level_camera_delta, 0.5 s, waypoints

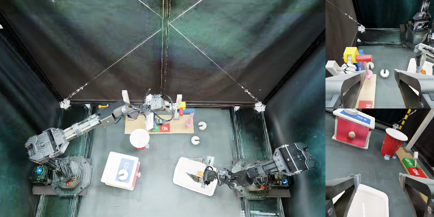R 150 1123 244, -89 29 34, 23 -37 90, 60. L 39 909 416, 83 54 8, 6 5 -100, 44. Camera 1242, 2 89 45, 100 -2 0

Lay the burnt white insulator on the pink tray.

R485467533527482502499 L498519569496505516501
